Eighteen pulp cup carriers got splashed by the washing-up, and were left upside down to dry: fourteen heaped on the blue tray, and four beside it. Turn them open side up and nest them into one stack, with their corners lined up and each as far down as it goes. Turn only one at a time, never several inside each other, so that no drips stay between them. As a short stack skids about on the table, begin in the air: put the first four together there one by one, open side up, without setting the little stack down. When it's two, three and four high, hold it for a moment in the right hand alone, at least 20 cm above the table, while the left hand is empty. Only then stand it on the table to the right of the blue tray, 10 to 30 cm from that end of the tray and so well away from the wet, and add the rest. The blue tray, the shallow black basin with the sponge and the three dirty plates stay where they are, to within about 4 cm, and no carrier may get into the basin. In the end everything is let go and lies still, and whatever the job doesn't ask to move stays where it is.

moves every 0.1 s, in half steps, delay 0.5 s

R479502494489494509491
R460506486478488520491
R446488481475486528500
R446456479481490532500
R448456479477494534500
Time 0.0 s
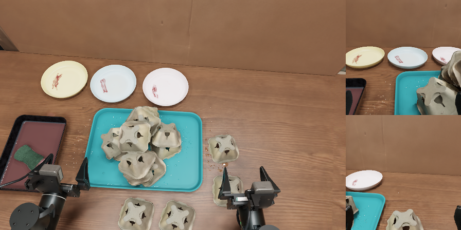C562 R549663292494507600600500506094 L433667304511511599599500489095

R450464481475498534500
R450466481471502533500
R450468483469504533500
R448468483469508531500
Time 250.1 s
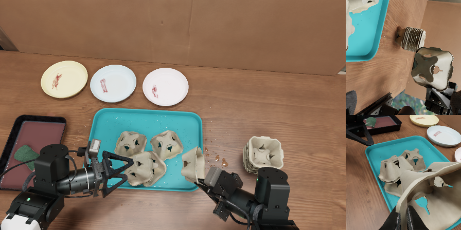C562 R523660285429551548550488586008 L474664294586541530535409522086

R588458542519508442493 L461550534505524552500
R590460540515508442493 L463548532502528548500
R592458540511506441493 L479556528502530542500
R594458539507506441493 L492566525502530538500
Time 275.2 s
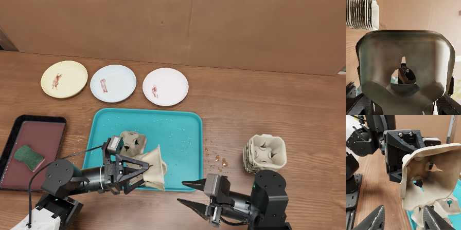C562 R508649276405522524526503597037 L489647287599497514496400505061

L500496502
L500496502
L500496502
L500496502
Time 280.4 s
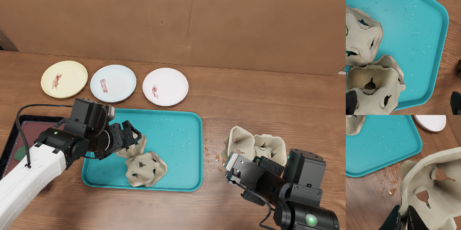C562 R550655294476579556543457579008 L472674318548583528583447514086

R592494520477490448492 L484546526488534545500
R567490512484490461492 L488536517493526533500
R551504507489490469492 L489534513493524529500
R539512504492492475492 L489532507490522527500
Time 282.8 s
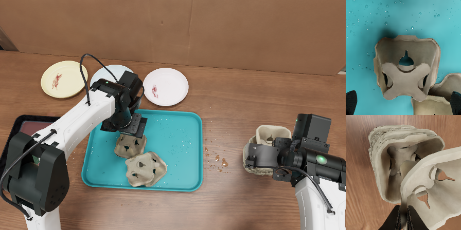C562 R576660302520592534511463592008 L466692330500600502598500478086

L497506494
L497506494
L498504496
hold
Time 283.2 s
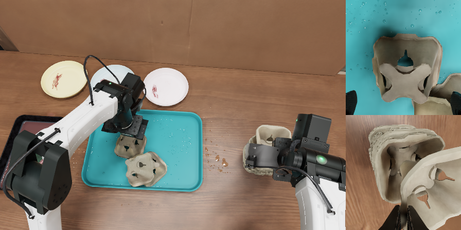C562 R576660302520592534511463592008 L466693329499600501597502477086

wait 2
R500522500504500500492 L499522494498500496500
R502544502508500499492 L499544488495502494500
R499550494 L501550490495502494500
R497534492 L504542498497502494500
R498514496 L506532503499500494500
R498506498 L506524503
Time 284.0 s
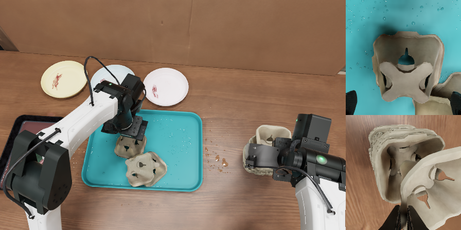C562 R577661303521591535511462592008 L466694328498600500597502477086

R498496498 L505514506
R496490498 L505506506
R496488498 L505500506
R498488500 L505500508
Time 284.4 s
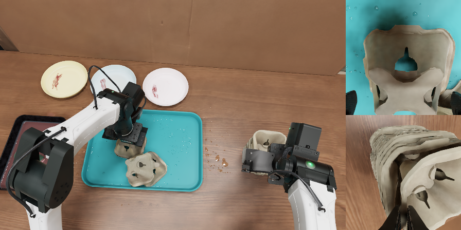C562 R577670302521592534512463592008 L465702326498600498597501476086

R498486500 L505500508
R498486500 L503500506
R498488500504500500526 L500500504500500498460
R498494500504500500526 L500500502500500498460
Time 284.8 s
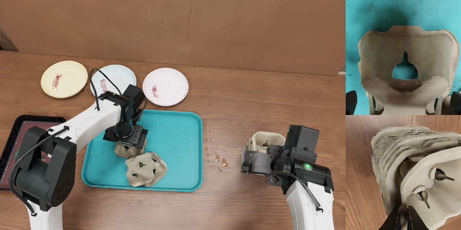C562 R577672302521591535512462592008 L465704326498600497597501476086

R498498500502500502517 L500500502500500498460
L500500502500500500460
L500500502500500500460
L500498502500500500460
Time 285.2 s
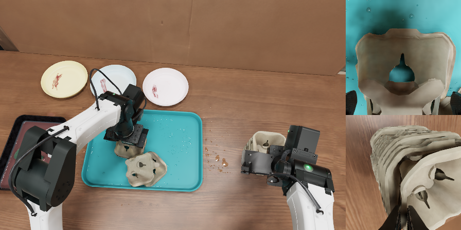C562 R577670302521591536512461591015 L466704326500600498597499476065

L503500508
L505502514502500500490
R491464487502500504505 L497476534
R483426473505500508505 L489448551
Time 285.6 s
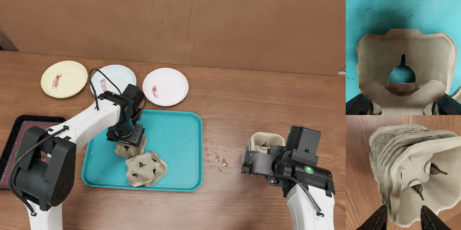C562 R577670302521590537512460591032 L466704326500600498597499476062

R470408485516502521500 L487430555511492489490
R463404510531502529500 L491422549520484480490
R443434515530502541500 L502424520521478472490
R429450517527502548500 L515410507529474465490
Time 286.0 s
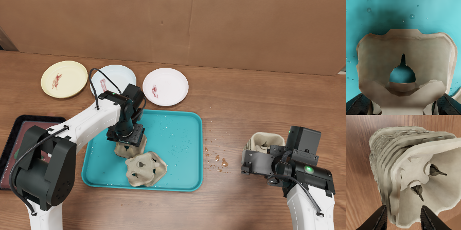C562 R576670300520591535512462592035 L466704328500600497597499476062

R419456520525502552500 L523404484526470459490
R415462520523500554500 L523412470522470458490
R413468518519500556500 L524426460518470456490
R405478517516496559500 L526434453514470455490
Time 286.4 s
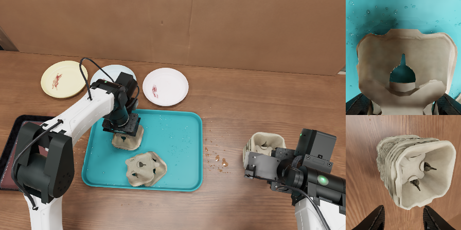C562 R572659297509590543518456588037 L463698335507600501598494482062

R402484507510494559500 L529436449511472451490
R401482499508492562500 L529436447511474449490
R403480489506490562500 L531438445509476447490
R402480483504488562500 L531438443507478447490
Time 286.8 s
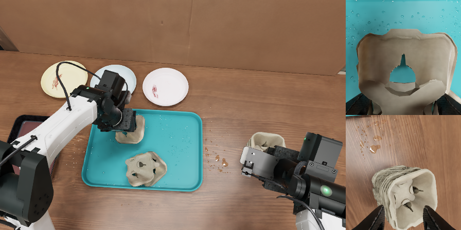C562 R562654299490583555530450581037 L466687333526595518597475492062

R405480473500486560500 L531440441503482445490
R408478464498484560500 L530440439501486446490
R414478456494482561500 L532440439499490444490
R417478450491478559500 L532440437499492442490
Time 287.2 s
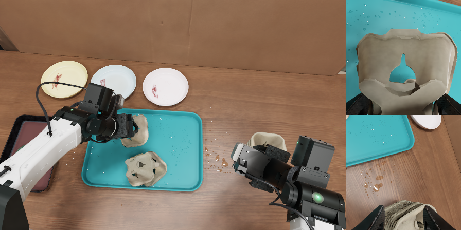C562 R550653300467573560541454579037 L471680327545584530588453500062

R420478443489476557500 L534442433497498442490
R422478441489474557500 L534444429493502442490
R424476437489470555500 L534444429491506445490
R426478435485468554500 L535442424489510445490
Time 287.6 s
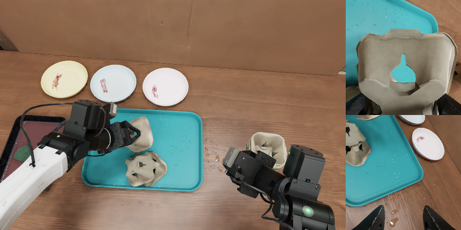C562 R538652296445559559547464580037 L475672319563568539573431503062

R428478434481466552500 L537442422489516447490
R430478434479464550500 L539444418487522447490
R429482444476466544500 L539450418486526453490
R431488454473470537500 L533458421482528459490
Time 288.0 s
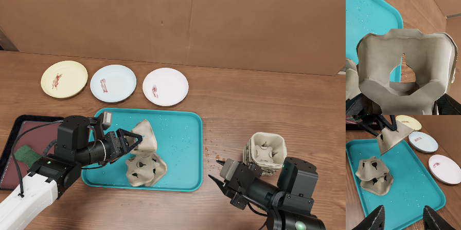C562 R527651288426543551546477586037 L479664312579546541550413501062

R442496461467476531500 L528464431483526467490
R466504475464486521500 L522468440484524475490
R483508486467494513500 L519474448486520481490
R491506495476498506500 L518474454491518485490
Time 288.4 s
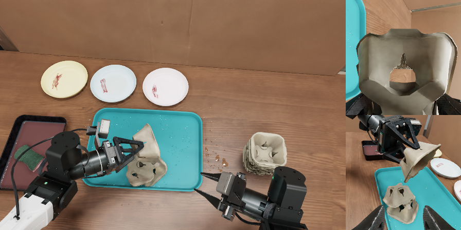C562 R516648281411525537534485593037 L484655303591522536524403496062

R494504497486498503500 L514478460493514487490
R494502497490498501500 L511480465495514488490
R494502497492496501500 L511484467495512490490
R496502498494498501500 L511484469495512490490
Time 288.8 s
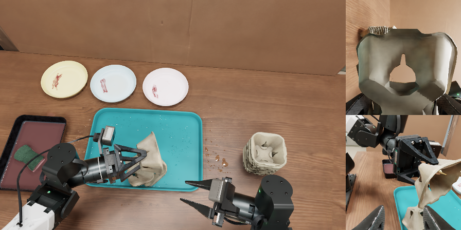C562 R509647276405517527526496596037 L487650295596509525510401499062

L511486469495512492490
L508490475495510494490
L506494479496506496490
L504496482498504496490
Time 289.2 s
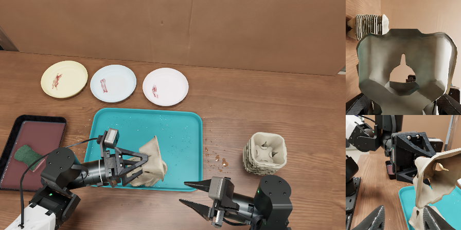C562 R509648276405517525525500597037 L488647292598504520504400500062

L504496484
L505496486
L505496487
L501494490
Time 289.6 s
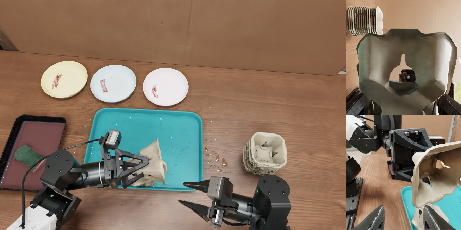C562 R509648276405517524525502597037 L489645290599501516501400501062

L499494494
L500494498
hold
hold
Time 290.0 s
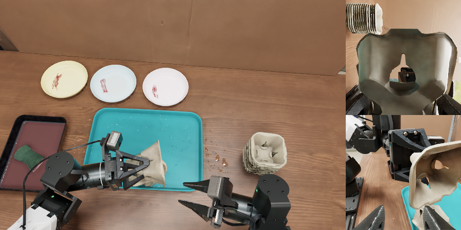C562 R509648276404517524525503597037 L489646289599501515501400502062

hold
R475500514
R450504529
R447514531494504499500
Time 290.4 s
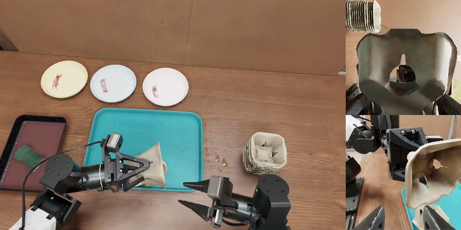C562 R509648276404517524525503597037 L489645288599500514500400502062

R459530532484512498500
R473530529486514497500
R482526524490514497500
R492526517492512499500
R499522512494510499500
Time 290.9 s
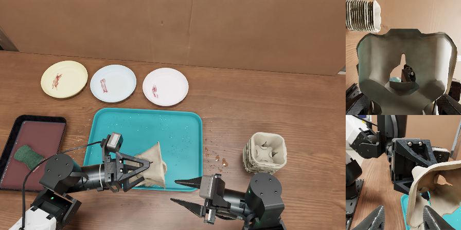C562 R501646277403515519519496598037 L489645288599500514500400502062

R505520508494508499500
R505522506494506499500
R504522504494504499462
R504522502494504499462
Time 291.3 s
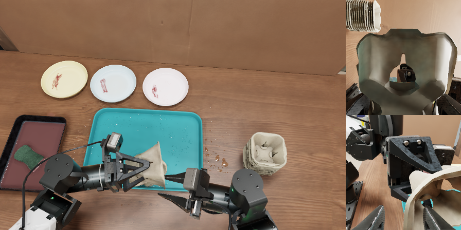C562 R496647280404517521521500598037 L489645288599500514500400502062

R504518502496504498488
R502516498498500498492
R502514498498500498492
R502514498498500498492
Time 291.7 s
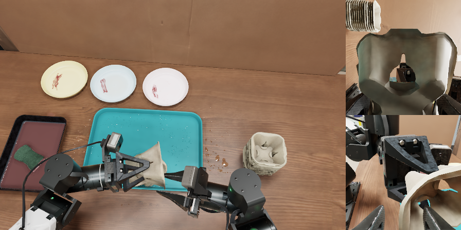C562 R496648281404517522523500597012 L489645288599500514500400502062

R502512498
R502512500 L500496502
R502510500 L478498500498498502525
R502508500 L458500498496496502525
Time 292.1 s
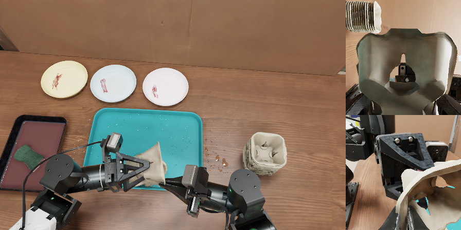C562 R496648281404517524524502597008 L489645288599500515500400501062

R525502506505508493492 L448514505497486512521
R545482514515516491492 L451536509496482522500
R562472520525524484492 L457546516503480532500
R564460522534524479492 L462540528513480537500
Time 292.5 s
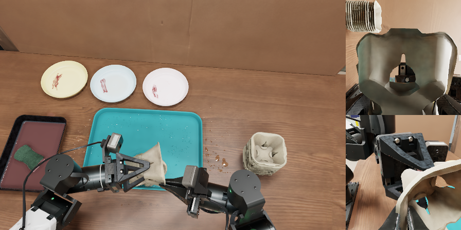C562 R497649281405518524525502597008 L489646288599501514501400502065

R565448530540524472492 L467532535520484540500
R567442534543526468492 L468534541520488544500
R570444536543526464492 L468538541519492548500
R572448535540524460492 L468542541515496551500
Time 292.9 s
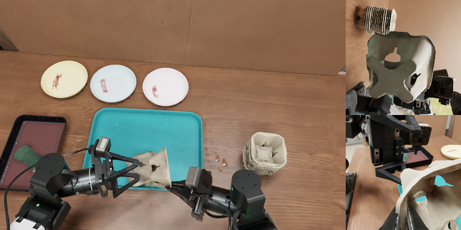C562 R503657281409528530533507594008 L481652288596515523511402517086

R572450537536522456492 L469542539515502551500
R574452537536520452492 L469542539513506551500
R576452537532518451492 L469544537509510551500
R578458537525518447492 L469544535507514550500
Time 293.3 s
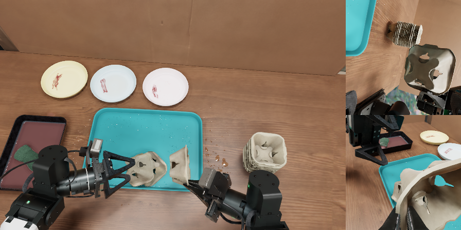C562 R515657283419539544546495589008 L476660292589536528530407522086

R578462537521514446492 L471544533505518550500
R580462537519514446492 L473544531502522548500
R582462539517512444492 L477544528500526546500
R584464536513510445492 L478546524498530544500
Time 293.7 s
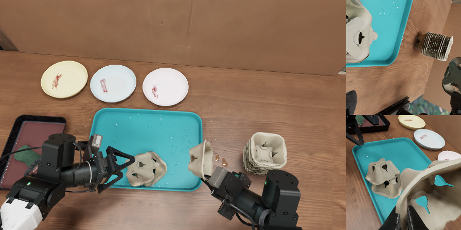C562 R527655286435551556553478582008 L473668296577558526553419524086

R584464536509508445492 L492554519498532538500
R584464534507508443492 L503562516499530534500
R586464534503506443493 L507546507500524522500
R587464532501506444493 L500524502501516514500
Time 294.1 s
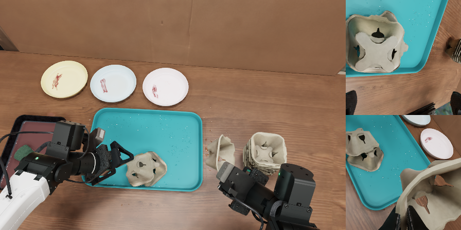C562 R538655290454565560551464578008 L469676301563576517572435524086

R590464534497504446492 L499506506505510506500
R587464532495502446493 L500502504504508504500
R587466532491500447493 L502502500502508504500
R587466530489498449493 L502502500502508502500
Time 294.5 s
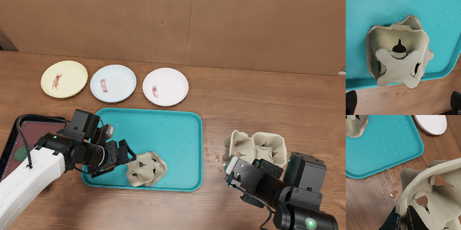C562 R549655293473578557542456579008 L469685302551586507584449518086

R587468530489498451493 L502502500500508502500
R579470529490498457493
R567470524492498463493
R550476521497498472493
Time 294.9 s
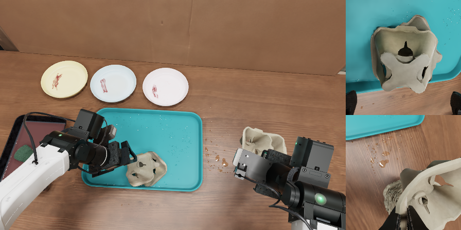C562 R561655296493587548530456584008 L468685303549587507586451516086

R538482519502500478493
R530484517504502484493
R526486520507502485493
R522490518505502487493
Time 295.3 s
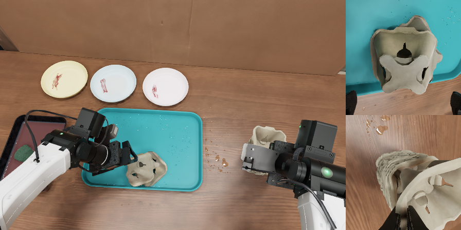C562 R570656299509592537519462590008 L468686303548587506586451513086

R519496514503502490493
R517500512501502492493
R517500514501502492493
R513494515503502494493
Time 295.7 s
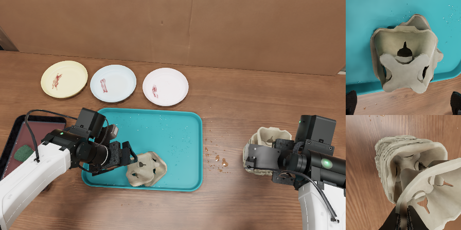C562 R574656300515592535514463592008 L468686303548587506586451512086

R511490513506502495493
R509486513508504495493
R509484513508504495493
R509484513508504495493
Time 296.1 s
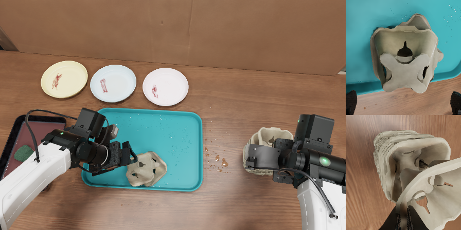C562 R575658300517593533512465593008 L468686303548587506587451512086

R509482513508504497493
R507484511508504497493
R505484510506502497493
R503486508
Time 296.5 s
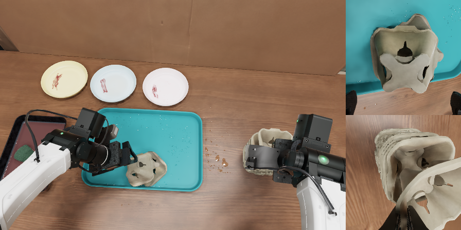C562 R576659300518593532512466593008 L468686303548587506587451512086

R503488506
R503488508
R503490506
R500494504
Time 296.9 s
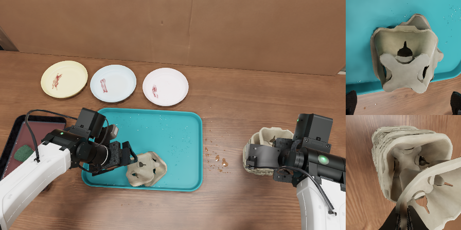C562 R576659301520592533512464593008 L468686303548587506587451512086

hold
hold
hold
R494522503508502501493 L516526502502500498500
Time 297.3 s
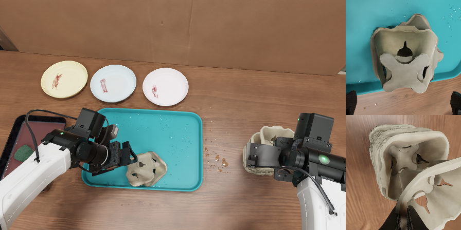C562 R577657302520592534512463592008 L468686303548587506587451512086

R486546505514502501493 L530550503
R481566490506502503493 L530562497
R480566480 L518568482490496503500
R486548483 L509552487494494503500
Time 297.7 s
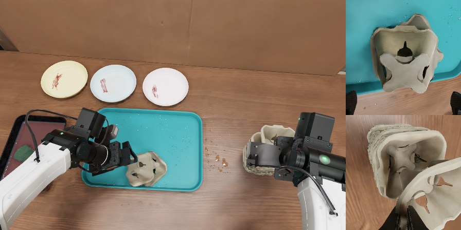C562 R577657302520592534512463592008 L468686303548587506587451512086

R486540483 L503542488494494503500
R486528483 L497532488494496505500
R486522483 L493524489496498504500
R487516487 L493518489
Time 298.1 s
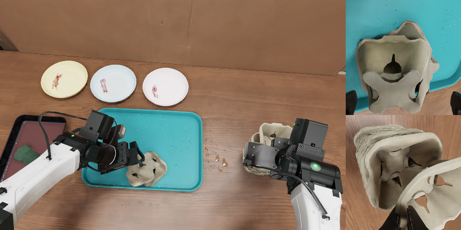C562 R577663304522588541514455588008 L474692305551586508585449510086

R487516487 L491516491
R489516487 L491516489
R489516487 L491516489
R491512489496498500526 L493512493498498502460
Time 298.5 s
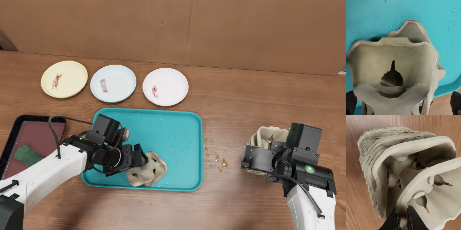C562 R576666304522589541514456588008 L476695305550586507585449511086

R493506493498498500526 L496506496500498500460
R498504496498498500517 L498502500500498500460
R500504496 L498500498500500500460
R500504498 L498500498500500500460
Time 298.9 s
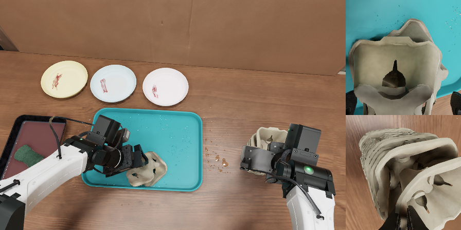C562 R576667303521589540514456589008 L475696304550587507586450512086

R500504498 L498500498500500500460
L503486508504500498490
L506472520510500497490
R492464483500500504505 L498450516510500497490
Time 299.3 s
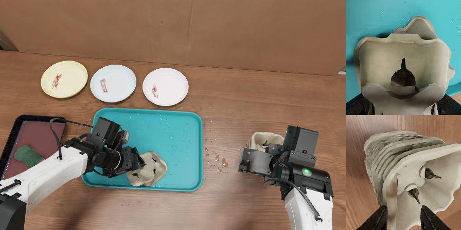C562 R575668303521589540514456589032 L475697304549587507586450512061

R485428469503500508505 L487426515510500497490
R474406478520500520500 L486408517515496489490
R463400495535500533500 L484402524520492480490
R447428491532500545500 L493412515521488472490
R433442490529498552500 L502424504519488466490
R423446491527496556500 L509436491515488462490
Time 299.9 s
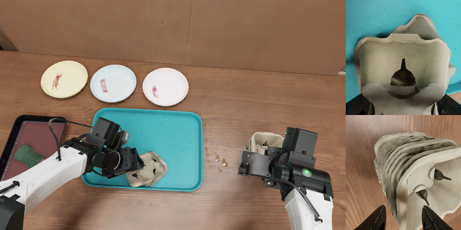C562 R573667297519592534515464592037 L474695302548587505586451513061

R418452488524496558500 L513444485508486459490
R416460486520494560500 L518444482506488457490
R414466482516494563500 L520442480506490455490
R412472480512492563500 L522442478504492453490
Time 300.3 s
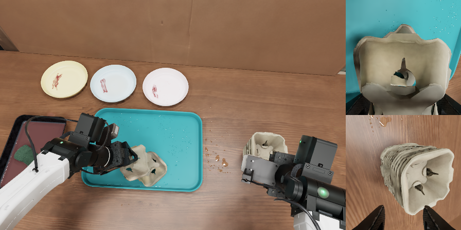C562 R568657293505589546522454586037 L471682305556580520580441512061

R412472478510490565500 L524444476502494454490
R411472476506488566500 L526446474500498454490
R411470474504488566500 L527448469498502454490
R411466474502486564500 L529448467498506454490
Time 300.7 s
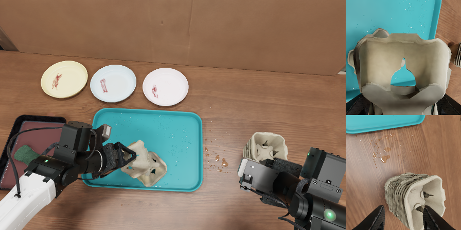C562 R557652290482582555532452582037 L473674304569566530566426512061

R411466472498484564500 L531448465496508454490
R409466472494480563500 L531448463494512456490
R409466470492478563500 L534450461494516456490
R411464470492478561500 L534450459494520458490
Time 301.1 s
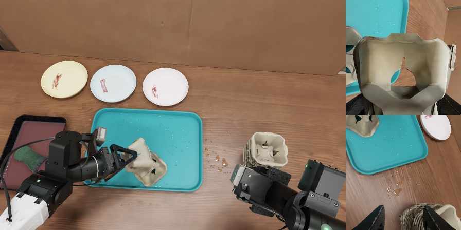C562 R545651286458571556540459582037 L476666301580546537547412508061

R413462468488476561500 L534454457490524461490
R418464465481476558500 L530458459489526467490
R429468468479476552500 L529466463487526473490
R441474471478480544500 L525478468486524479490
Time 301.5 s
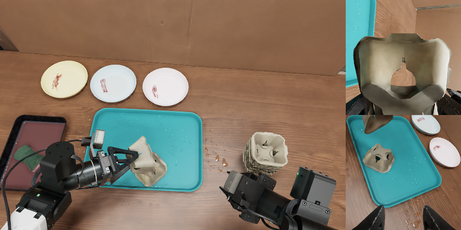C562 R533649282436557551543471586037 L480657298590524537525403502061

R450482477477484534500 L521482472489522485490
R458488482477486528500 L516486476491520489490
R467490487478490522500 L514488481493516491490
R473494490480492518500 L512490483495514492490
